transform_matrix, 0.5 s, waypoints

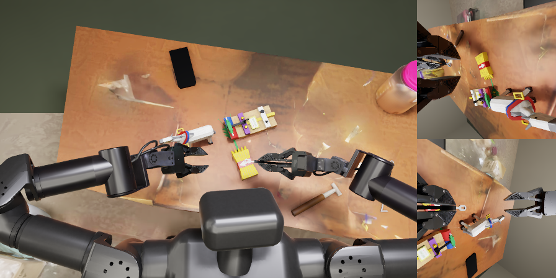R 313 -140 197, 21 80 -56, 97 -8 24, 10. L 312 62 225, 19 -68 -71, 98 7 19, 33. Camera 13 58 1315, 32 -1 -95, -1 -100 1
right matrix: -0.148 0.967 0.207 0.313 0.588 -0.082 0.805 -0.140 0.795 0.241 -0.556 0.197; gripper: 0.010
left matrix: 0.076 0.979 0.191 0.312 0.733 0.075 -0.676 0.062 -0.676 0.192 -0.712 0.225; gripper: 0.033

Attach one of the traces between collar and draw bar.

right matrix: -0.147 0.967 0.206 0.313 0.588 -0.082 0.804 -0.140 0.795 0.240 -0.557 0.197; gripper: 0.000
left matrix: 0.213 0.965 0.153 0.317 0.801 -0.083 -0.593 -0.072 -0.560 0.248 -0.791 0.204; gripper: 0.032
